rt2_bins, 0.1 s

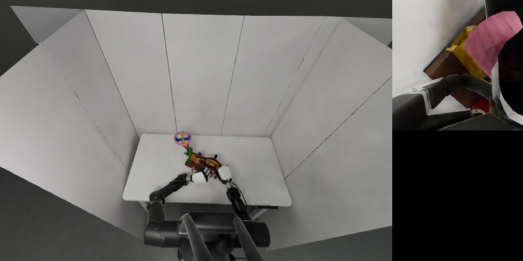R 447 -109 27, 43 33 -84, 78 33 53, 0, tips -3 146 169, -4 162 173, -9 119 109, -35 125 113, -59 129 105. L 406 -76 112, 59 -77 -24, -51 -59 63, 16, tips 6 135 177, 8 173 178, 12 121 112, 39 124 115, 64 129 106. Camera -107 55 1200, 64 -1 -77, 1 -100 1

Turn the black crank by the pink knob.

0 128 128 128 128 128 128 255 128 129 128 128 128 128 128 128 128 128 128 128 128 128 128 129 129 127 128 127 129 255 128 128 128 128 128 128 128 128 128 128 128 128 128 128 128
